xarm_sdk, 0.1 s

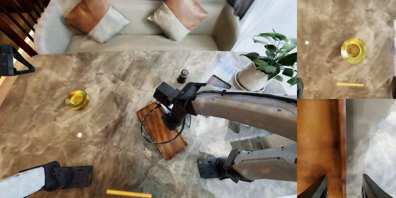R 185 -124 19, -2 -2 -100, 50 -87 1, 39. L 279 352 291, 44 -2 -90, 0 -100 2, 98. Camera 53 5 544, 44 -5 -90, -5 -100 3
right.set_servo_cartesian([184.8, -124.5, 18.9, 179.6, 1.8, 29.9])
right.set_gripper_position(341)
left.set_servo_cartesian([278.6, 351.5, 290.9, 178.6, -25.9, 0.8])
left.set_gripper_position(850)

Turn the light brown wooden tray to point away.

right.set_servo_cartesian([188.6, -120.7, 18.1, 180.0, 1.0, 29.9])
right.set_gripper_position(146)
